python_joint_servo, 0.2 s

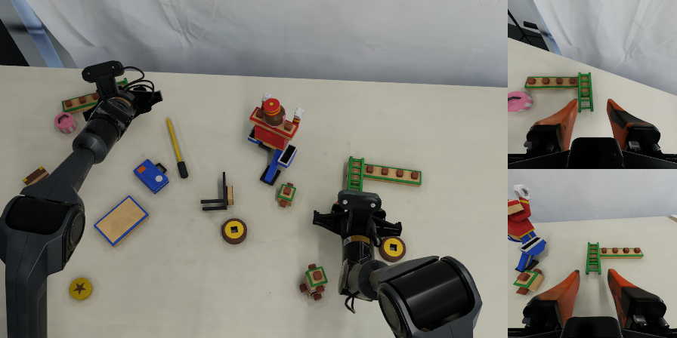R joints 17 115 -32 36 -48 -7, 396 -227 63, 86 -10 -50, -11 -99 1, 50. L joints -11 137 -103 30 22 -51, 614 264 74, 69 12 -71, 28 -95 11, 50. Camera -17 -42 989, 46 2 -89, 4 -100 0
right.servo_j([0.303, 2.003, -0.555, 0.627, -0.831, -0.126])
right.gripper.move(0.050)
left.servo_j([-0.188, 2.383, -1.792, 0.520, 0.377, -0.887])
left.gripper.move(0.050)

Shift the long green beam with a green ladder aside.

right.gripper.move(0.049)
left.servo_j([-0.224, 2.416, -1.862, 0.690, 0.517, -1.037])
left.gripper.move(0.049)
